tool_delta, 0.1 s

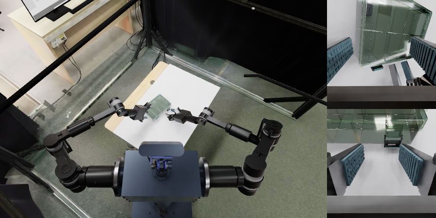R 50 1339 737, -54 64 54, 71 0 71, 49. L -104 1284 710, 38 80 46, 46 -59 66, 77. Camera 1366, 0 87 50, 100 0 0

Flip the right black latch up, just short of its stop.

R497521498498502501501 L500500500500500500501
